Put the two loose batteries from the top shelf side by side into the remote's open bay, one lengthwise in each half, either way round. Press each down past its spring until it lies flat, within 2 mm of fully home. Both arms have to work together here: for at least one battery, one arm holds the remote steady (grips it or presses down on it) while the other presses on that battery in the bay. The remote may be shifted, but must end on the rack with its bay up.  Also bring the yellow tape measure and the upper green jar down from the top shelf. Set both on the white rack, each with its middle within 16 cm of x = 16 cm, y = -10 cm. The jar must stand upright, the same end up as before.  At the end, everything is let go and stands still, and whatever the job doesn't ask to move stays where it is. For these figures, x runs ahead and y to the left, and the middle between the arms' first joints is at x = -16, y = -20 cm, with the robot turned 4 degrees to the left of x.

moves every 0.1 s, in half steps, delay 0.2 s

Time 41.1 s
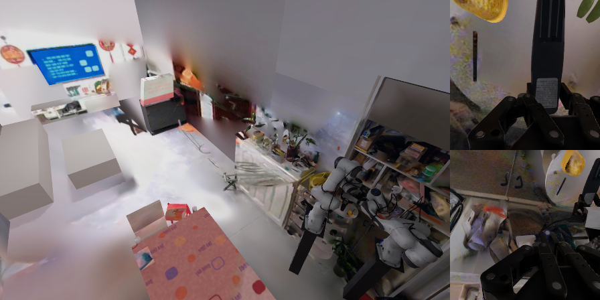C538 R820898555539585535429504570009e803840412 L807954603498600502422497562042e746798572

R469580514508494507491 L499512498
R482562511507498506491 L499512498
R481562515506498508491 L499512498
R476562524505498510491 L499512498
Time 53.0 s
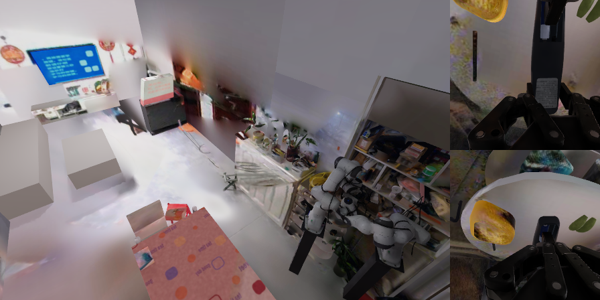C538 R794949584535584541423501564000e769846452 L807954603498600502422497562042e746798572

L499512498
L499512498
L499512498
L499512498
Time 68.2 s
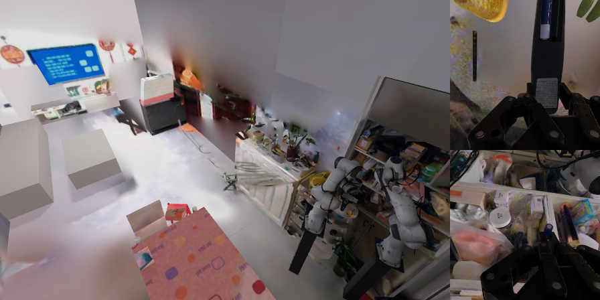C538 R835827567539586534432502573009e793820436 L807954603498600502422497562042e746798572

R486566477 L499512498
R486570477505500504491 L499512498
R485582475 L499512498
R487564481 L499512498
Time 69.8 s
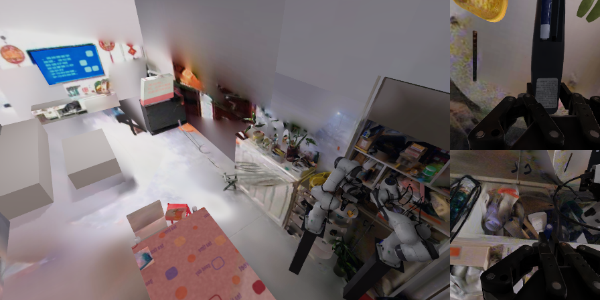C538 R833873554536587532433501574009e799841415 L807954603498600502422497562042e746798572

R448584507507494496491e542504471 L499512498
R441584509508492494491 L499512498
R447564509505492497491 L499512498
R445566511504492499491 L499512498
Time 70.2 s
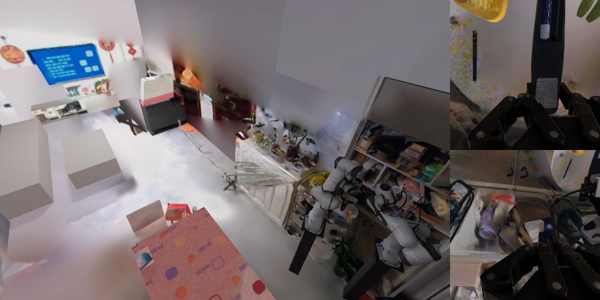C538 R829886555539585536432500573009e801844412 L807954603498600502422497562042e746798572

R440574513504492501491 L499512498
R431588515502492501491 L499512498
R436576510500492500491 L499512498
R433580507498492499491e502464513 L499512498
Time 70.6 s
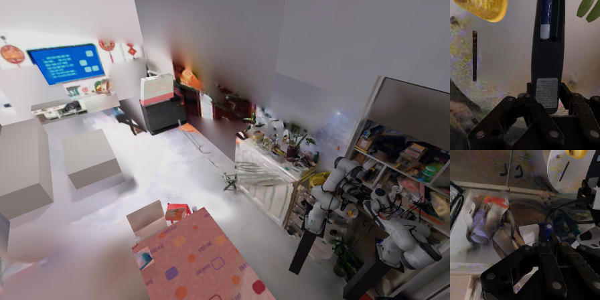C538 R826893557541582540431499572009e803845411 L807954603498600502422497562042e746798572

R429586508498490501491e497464516 L499512498
R424596509499490502491 L499512498
R436580506498492501491 L499512498
R433582509498492501491 L499512498
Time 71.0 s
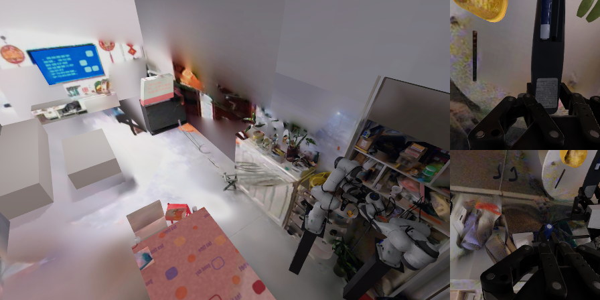C538 R821905559542580544429499570009e801844412 L807954603498600502422497562042e746798572

R425586513497492503491 L499512498
R414596516497492503491 L499512498
R422580510494492505491e461476540 L499512498
R415578519494492505491e450484548 L499512498
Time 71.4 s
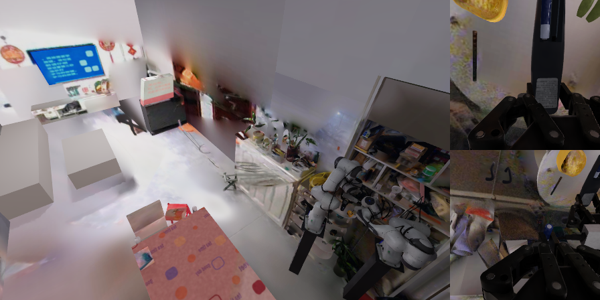C538 R818913562544577547427499569009e798844414 L807954603498600502422497562042e746798572

R410576528497492503491 L499512498
R404580536498492501491 L499512498
R399582545498492501491 L499512498
R397580553499492504491 L499512498
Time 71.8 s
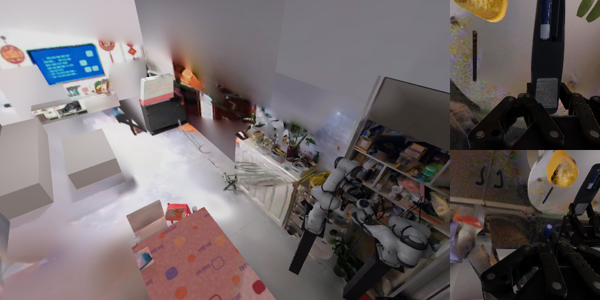C538 R812921566545575549426500567009e790846421 L807954603498600502422497562042e746798572

R395574558499494504491 L499512498
R410556542498494506491 L499512498
R415556541498494506491 L499512498
R422554539501494504491 L499512498
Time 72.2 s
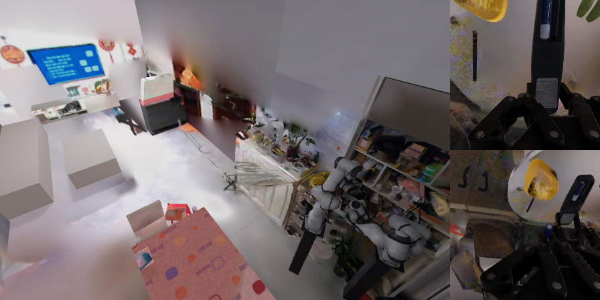C538 R804931576546574550425501566009e779849431 L807954603498600502422497562042e746798572

R424556538501494502491 L499512498
R430548531501494502491 L499512498
R437544529503494503491 L499512498
R443540523503494503491 L499512498
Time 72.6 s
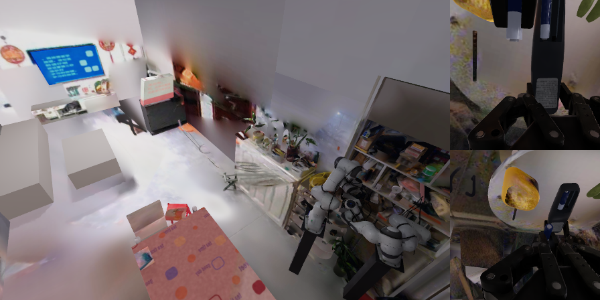C538 R800937581546573550425502566009e774851439 L807954603498600502422497562042e746798572

R445538517503494505491 L499512498
R446536513501494504491 L499512498
R445532511500494506491 L499512498
R445530511500494506491 L499512498
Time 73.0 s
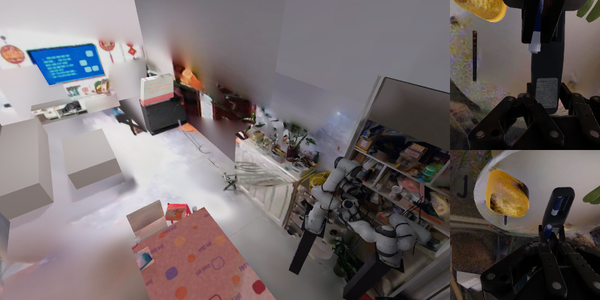C538 R800941585547572551425502566009e771855443 L807954603498600502422497562042e746798572

R445530509500494506491 L499512498
R445530509500494506491 L499512498
R446526507500494506491 L499512498
R446522505500494506491 L499512498
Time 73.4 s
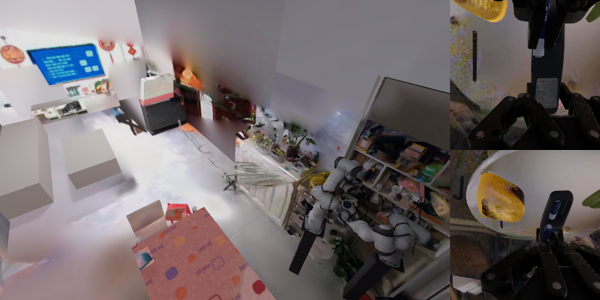C538 R800943586546572551425501566009e770856445 L807954603498600502422497562042e746798572

R446516500498494506491 L499512498
R446514499498494506491 L499512498
R445514496498494506491 L499512498
R447514497498494506491 L499512498
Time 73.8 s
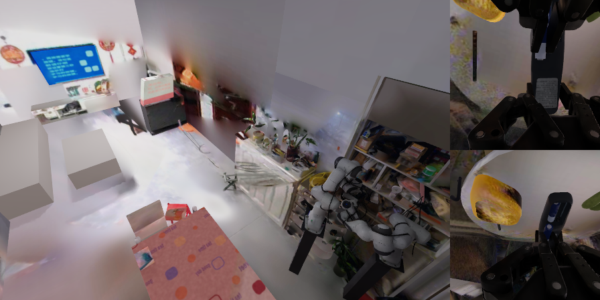C538 R800944587547572551425501566009e769857446 L807954603498600502422497562042e746798572

R454512495499494504491 L499512498
R471508493 L499512498
R487504494 L499512498
R497500495 L499512498
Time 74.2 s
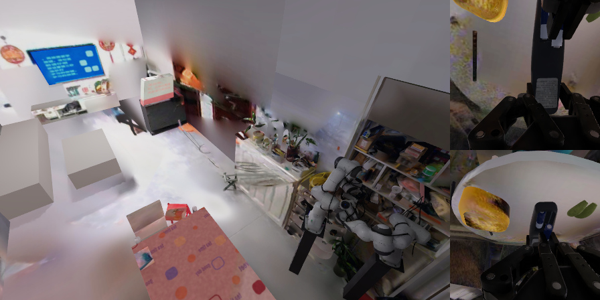C538 R793946587543574552423500564009e770857446 L807954603498600502422497562042e746798572

R504498495 L499512498
R505496497 L499512498
R504496499 L499512498
R504496499 L499512498
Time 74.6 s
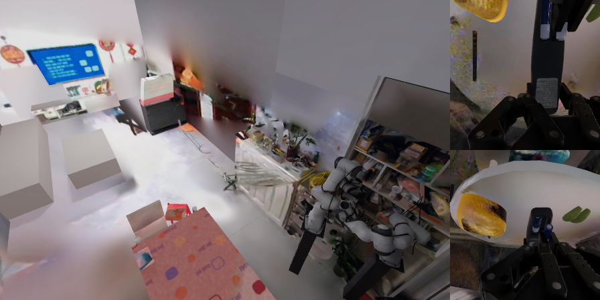C538 R793946587543574552423500564009e770857445 L807954603498600502422497562042e746798572

R502496499 L499512498
R502496499 L499512498
R502496499 L499512498
R502496499 L499512498
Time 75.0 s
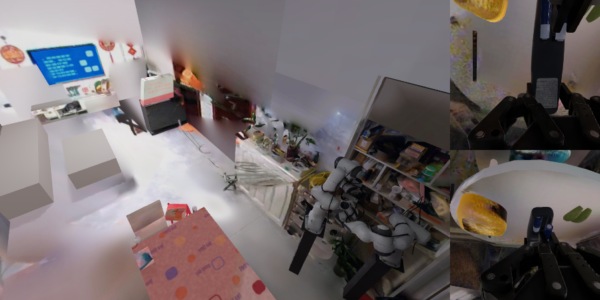C538 R793946587544573552423500564009e770858445 L807954603498600502422497562042e746798572

R502498499 L499512498
L499512498
L499512498
L499512498
L499512498
L499512498
L499512498
R500506500 L499512498
R500512500 L499512498
R500514500 L499512498
R500514500 L499512498
R499514502 L499512498
R499510502 L499512498
R499510504 L499512498
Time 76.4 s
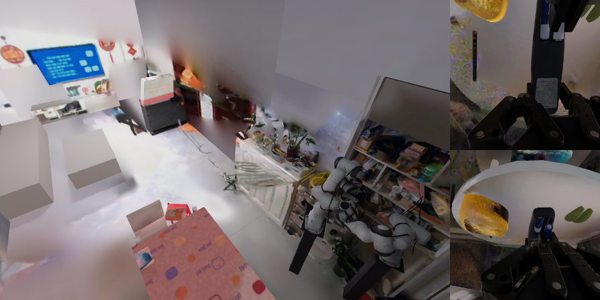C538 R793947586544573552423500564009e770858445 L807954603498600502422497562042e746798572

R499508504 L499512498
R499508504 L499512498
R499508504 L499512498
R498506506 L499512498
R498504508 L499512498
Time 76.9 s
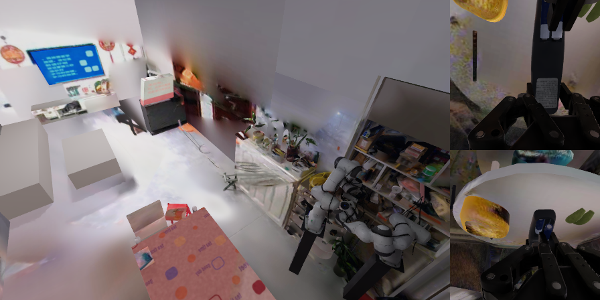C538 R793947586544574552423501564009e770858445 L807954603498600502422497562042e746798572

R498502508 L499512498
R496500507 L499512498
R496500505 L499512498
R495500503 L499512498
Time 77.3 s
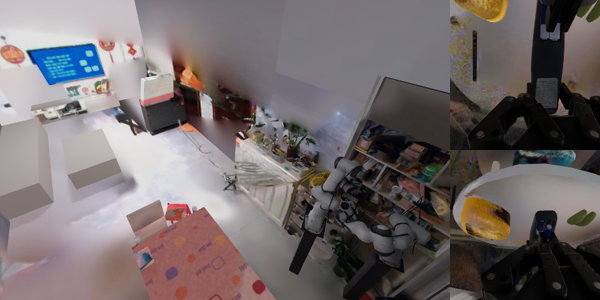C538 R794948586544573552423501564009e770858445 L807954603498600502422497562042e746798572

L499512498
L499512498
L499512498
L499512498
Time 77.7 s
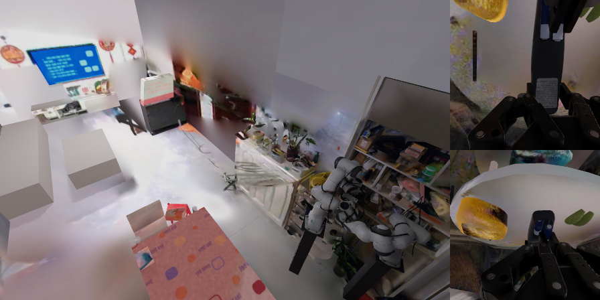C538 R793948587543573552423500564009e769858446 L807954603498600502422497562042e746798572

L499512498
R500500500500500500514 L499512498
R500500500500500500509 L499512498
R500492500500500500509 L499512498
R500484500 L499512498
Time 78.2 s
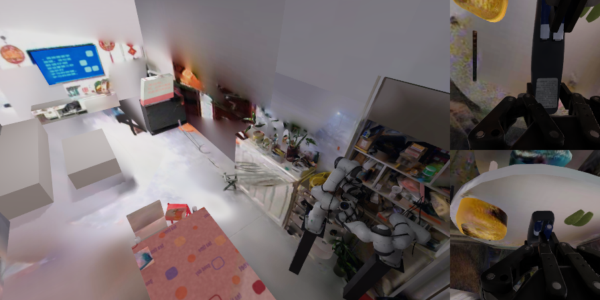C538 R793948587543574552423500564018e769858446 L807954603498600502422497562042e746798572

R503484503 L499512498
R508484509 L499512498
R512486510 L499512498
R514488510 L499512498
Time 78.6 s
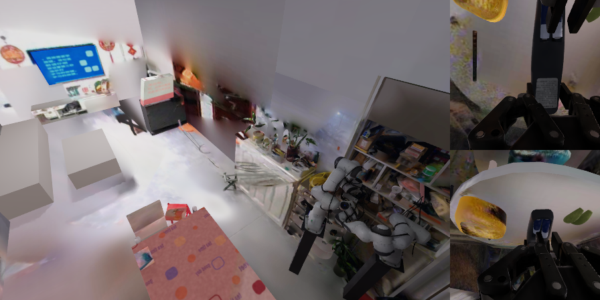C538 R793947587543573552423500564018e769858446 L807954603498600502422497562042e746798572

R510490507 L499512498
R507490504 L499512498
R504490501498498499482 L499512498
R502490499498498499482 L499512498
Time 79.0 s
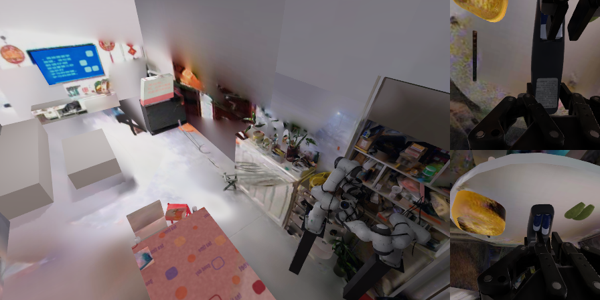C538 R794947589544573552424499565018e769858447 L807954603498600502422497562042e746798572

R502490499498498499482 L499512498
R502492499 L499512498
R503494497 L499512498
R504498495 L499512498
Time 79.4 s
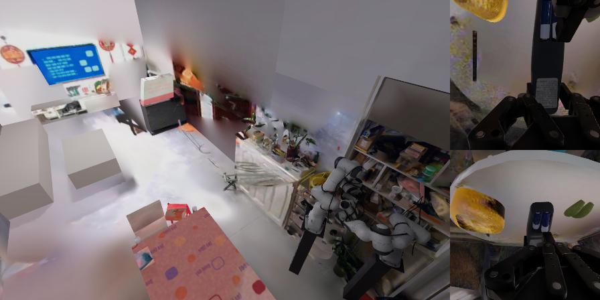C538 R794946589544573553424499564000e769858447 L807954603498600502422497562042e746798572

R504500493 L499512498
R502500492 L499512498
R502500492 L499512498
R500502494 L499512498
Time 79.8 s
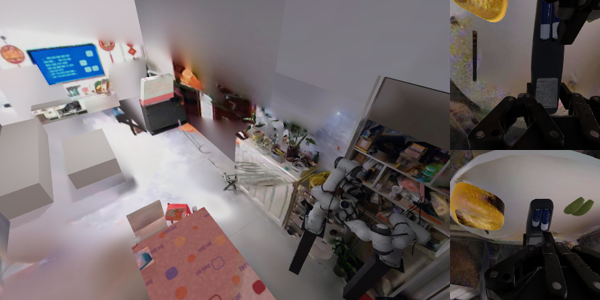C538 R795945589544573553423500564000e769858447 L807954603498600502422497562042e746798572

R498502493 L499512498
R498502493 L499512498
R498502493 L499512498
R497500495 L499512498
L499512498
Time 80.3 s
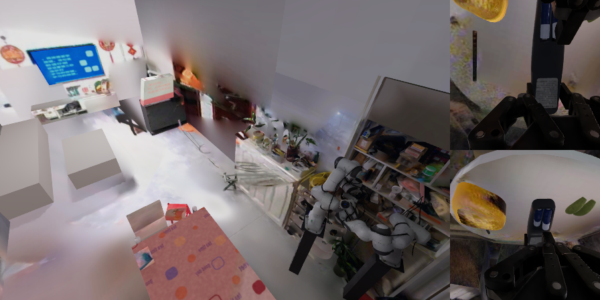C538 R795945589544573553423500564000e769858447 L807954603498600502422497562042e746798572

L499512498
L499512498
L499512498
L499512498
L499512498
L499512498
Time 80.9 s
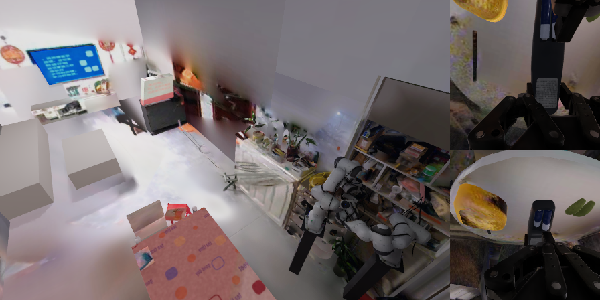C538 R795945588544573552423500564000e769858446 L807954603498600502422497562042e746798572

L499512498
L499512498
L499512498
L499512498
R502508501 L499512498
R504514501 L499512498
R504522501 L499512498
R504528501 L499512498
R501532502 L499512498
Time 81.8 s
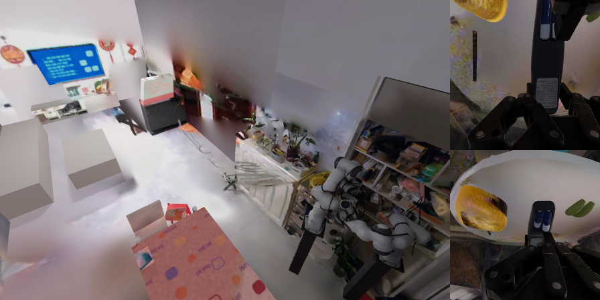C538 R795946588544574552424500564000e769857446 L807954603498600502422497562042e746798572

R498532506 L499512498
R498532508 L499512498
R498538508 L499512498
R498544508 L499512498
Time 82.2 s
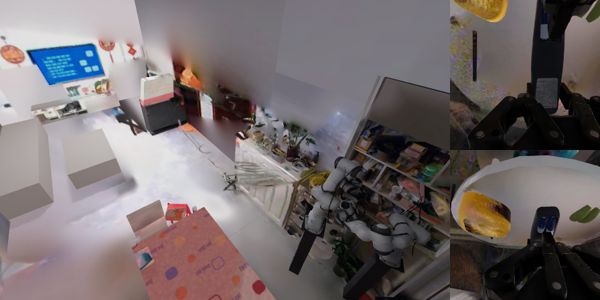C538 R795948587544574552424500564000e769858447 L807954603498600502422497562042e746798572

R496548507 L499512498
R495550509 L499512498
R494556507 L499512498
R494562505 L499512498
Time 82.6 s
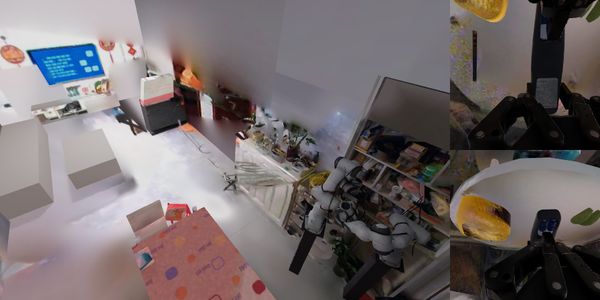C538 R795949588543573553423499564000e769858447 L807954603498600502422497562042e746798572

R494570505 L499512498
R495576503 L499512498
R500500500500500500500 L499512498
L499512498
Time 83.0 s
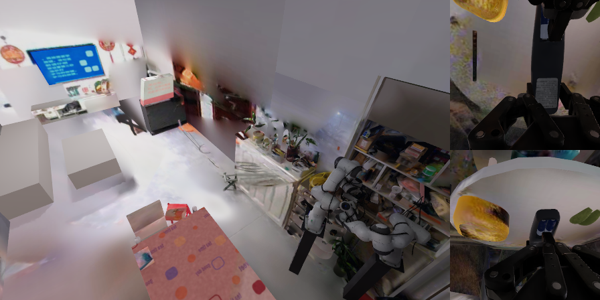C538 R795949588543573554423498564000e769858447 L807954603498600502422497562042e746798572

L499512498
L499512498
L499512498
L499512498
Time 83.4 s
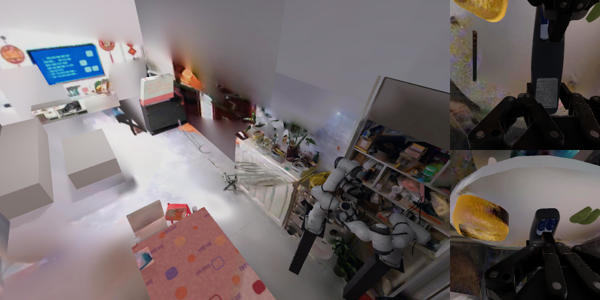C538 R796949588543573553423498564000e769858447 L807954603498600502422497562042e746798572

R497496497 L499512498
R493492494 L499512498
R490478485 L499504498
R490464478 L499496498
R501448463499500502500 L499496498
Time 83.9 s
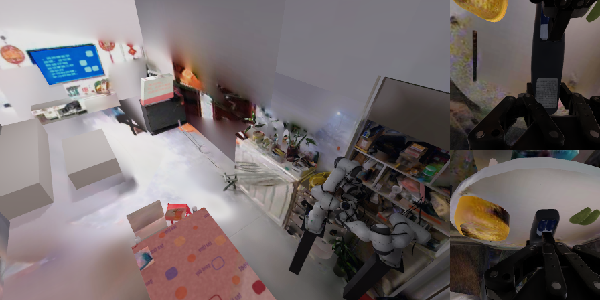C538 R795948587542574553423499564000e770857446 L807954603498600502422497562042e746798572

R515438448498502501500 L499496498
R536438436493502504500 L499496498
R551442428488504505500 L499496498
R552454432488502505500 L499496498
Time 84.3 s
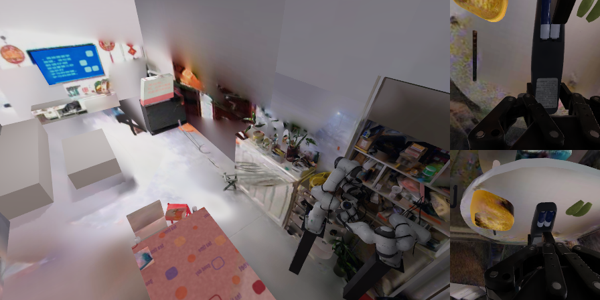C538 R796940581541575552424497565000e774853438 L807954603498600502422497562042e746798572

R555458433488504505500 L499494498498500499522
R555458433488504505500 L499494498498500499522
R551460440488502505500 L499492498498500499522
R552448445489502503500 L499492498498500499517
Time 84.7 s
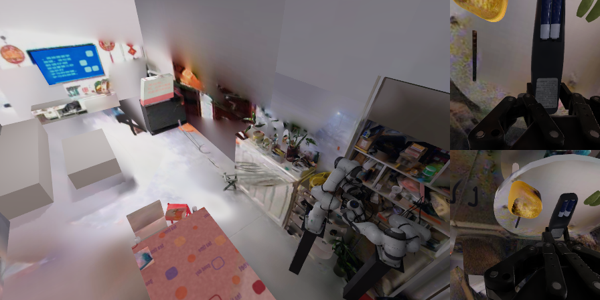C538 R802934572539579547425498566000e780845432 L807954603498600502422497562047e746798572

R551438448491502503500 L499492498
R547436455493502502500 L499492498
R542426464495502503500e559484449 L495490494
R542418473e553502449 L493488494
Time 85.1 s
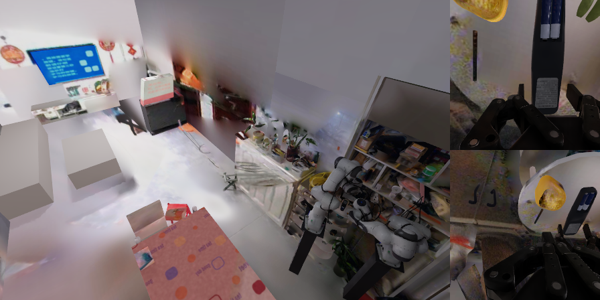C538 R810925563536584541427499568000e790838424 L807954603497600502422497562064e746798572

R541408481499502498500 L492484493502500499500
R533422495504502495500 L491484495
R533414501506502493500 L486476492
R537404503509502492500 L479468485505500497500
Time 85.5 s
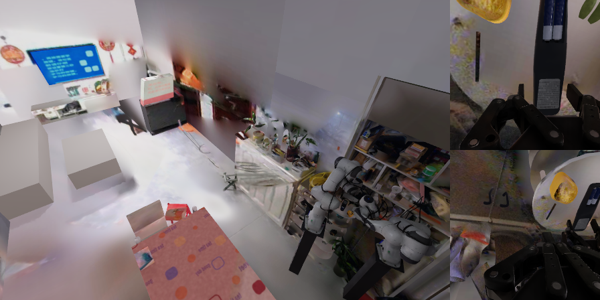C538 R814918558533587536428499569000e797835419 L808954602497600501422497562064e746797572

R543388502509504490500e511570457 L475460480507500498500
R536400505511502491500e505572464 L475460480507500498500
R546380501511504491500 L462440480509502497500
R556360496509504490500 L451420483512502495500
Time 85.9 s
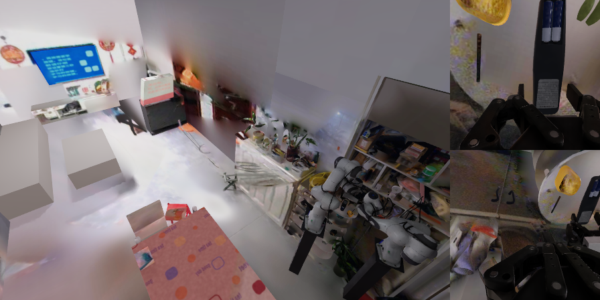C538 R818909556531589533428499570000e800837416 L807952601498600502422497562064e743796570

R565336490509506490500 L434392497512504495500
R547366495511504493500 L442406499510504495500
R545362495511506493500 L433390509511506493500
R550352494509508490521 L425380521507508492500
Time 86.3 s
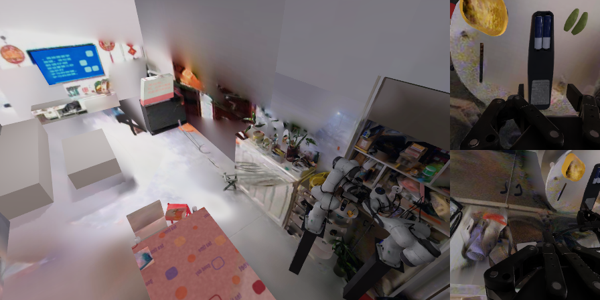C538 R825893553530590531429499571000e801841413 L803942600499600505423496563064e734791564

R559330492508510488521e473508515 L413366533505508491500
R548358502510508488539e476502516 L430394525505506491500
R546352501510508488527 L428388524505506489500
R547346497508508488518 L425386521505508489500
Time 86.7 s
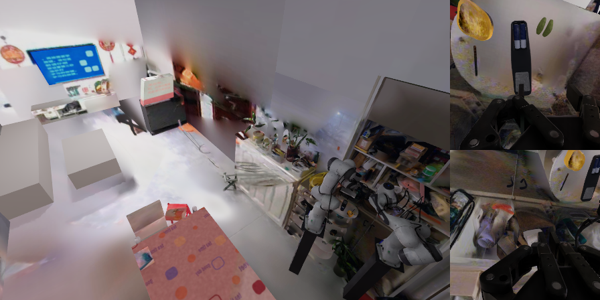C538 R831875551530590531430498571025e801842413 L794925606502600508425497566064e716787553

R552326495508508488530 L424384523503508489500
R540356499508508488519e477474529 L441412516503506489500
R542352500508508488519e480464532 L445414515503506489500
R539364501506508487530 L458440506503504490500
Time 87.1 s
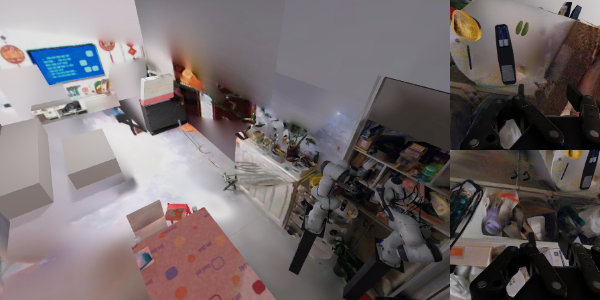C538 R837858549530590532430498571052e800839415 L786910610506599509427498569064e700787544

R539362501503506489519 L465456504502504492500
R539360503503508490518 L472468502502502494500
R534384506503508490510 L479480500
R536384506503510489507 L484488499
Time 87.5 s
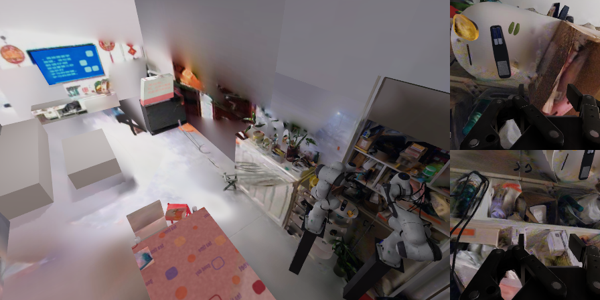C538 R840846547530589533430498571077e799835417 L782903611508599510428499570064e692789539

R539382503504510487507 L485492500
R542370500504510487507 L487494500
R535388500504510487500 L487494500
R539386501506516485500 L488494498
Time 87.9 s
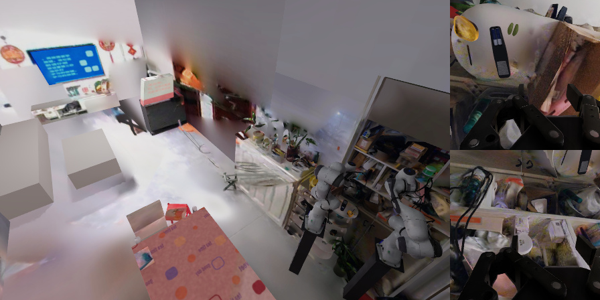C538 R843835547530590533430498572084e799830421 L782903611508599510428499570064e690790538

R544384501508522481500 L490496497
R546382499508524479500 L494496498
R552376499509532476500
R557372498512540472500
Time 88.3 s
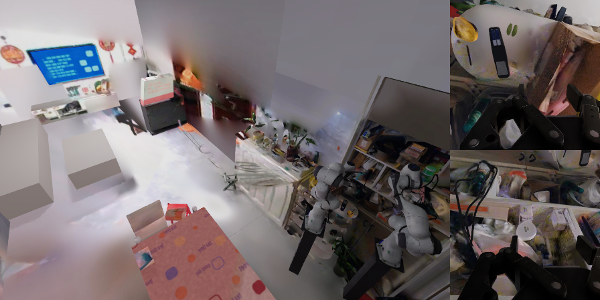C538 R847824546534588532433499574084e798826425 L780902611509599510428500570064e689790537

R551386498512540474500
R550384500514544473500 L503504503
R550382500515548471500 L503504503
R542392500514544473500 L503504503
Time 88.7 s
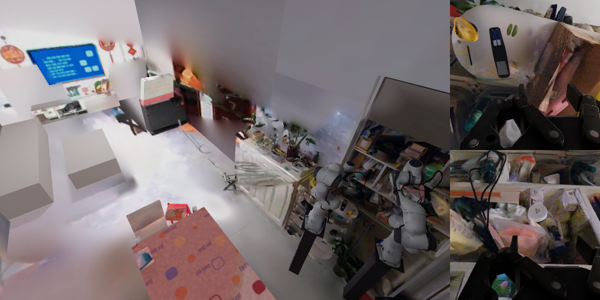C538 R855812545546584530444501583084e793823432 L780901611510599510428500570064e688791536

R542388500513546470500 L503504503
R544382499515548469500 L503504503
R538392499515544471500 L503504503
R546394505514542473500 L503504503
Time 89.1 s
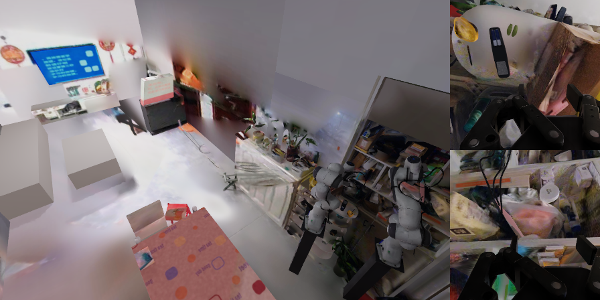C538 R861801545558578524459502591084e789821439 L780901611510599510428500570064e688791536

R558394509512542472500 L503504503
R547410510511534476500 L503504503
R560422524511526478500 L503504503
R566432532510520480500 L503502503
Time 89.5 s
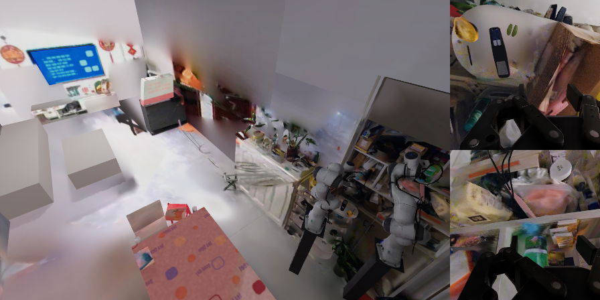C538 R869794545565574517472503596084e786819447 L780902611510599510428500570064e688791536

R565438534512518481500 L503502503
R561444533511516483500 L503500503
R552446530510514482500 L503498503
R543446525509512484500 L503498503
